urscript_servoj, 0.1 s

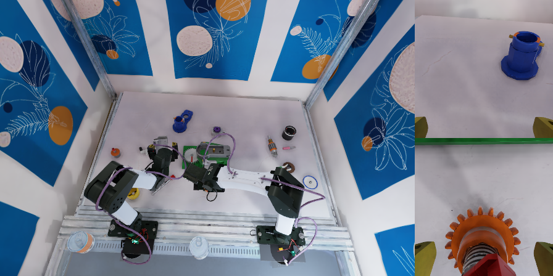R joints 67 104 73 -51 19 65, 191 2 68, 34 1 -94, 2 -100 0, 76. L joints -27 90 23 44 -34 -14, 367 226 92, 93 15 -34, 16 -99 -1, 81. Camera -165 18 991, 55 0 -84, 4 -100 3
servoj([1.1611, 1.8212, 1.2827, -0.8847, 0.3231, 1.1286]) # right
rq_move(46) # right
servoj([-0.4632, 1.5643, 0.3928, 0.7657, -0.5884, -0.2442]) # left
rq_move(33) # left

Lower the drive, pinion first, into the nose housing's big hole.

servoj([1.1525, 1.8223, 1.2770, -0.8735, 0.3105, 1.1313]) # right
servoj([-0.4632, 1.5643, 0.3928, 0.7648, -0.5884, -0.2442]) # left
rq_move(32) # left
